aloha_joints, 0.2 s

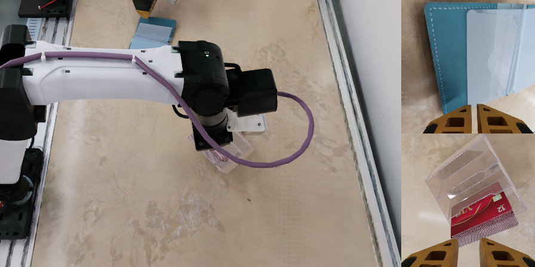R joints 6 119 108 -73 -11 0, 417 -229 132, 8 19 -98, 11 -98 -18, 15. L joints -11 98 56 -49 25 3, 255 185 39, -10 -41 -91, -22 -88 42, 0. Camera 382 -537 753, 2 44 -90, 100 -3 1
[-0.186, 1.714, 0.969, -0.850, 0.439, 0.045, 0.00, 0.106, 2.075, 1.880, -1.274, -0.191, 0.006, 0.16]

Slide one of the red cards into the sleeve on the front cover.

[-0.186, 1.714, 0.969, -0.850, 0.439, 0.045, 0.00, 0.156, 2.116, 1.982, -1.403, -0.123, -0.188, 0.17]
